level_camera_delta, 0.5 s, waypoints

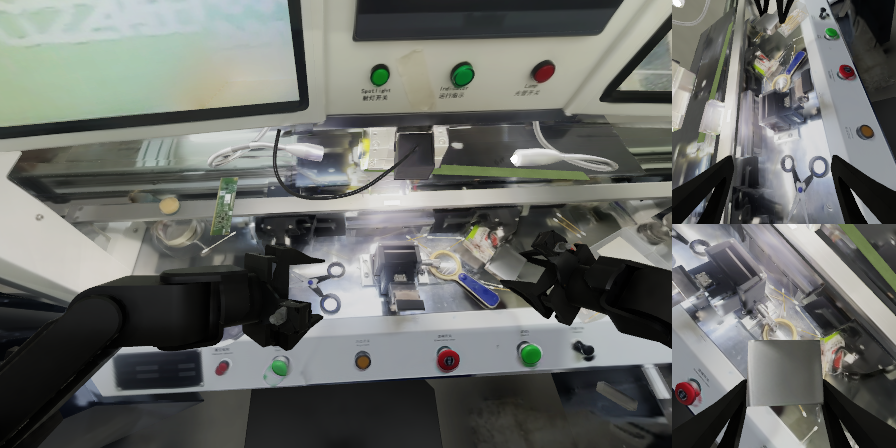R 303 470 183, -38 76 53, 63 -20 75, 55. L -29 405 130, 77 56 29, -3 50 -87, 75. Base. Camera 642, 0 87 50, 100 0 0

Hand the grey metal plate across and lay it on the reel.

R350481465522451494488 L500500500500500500501
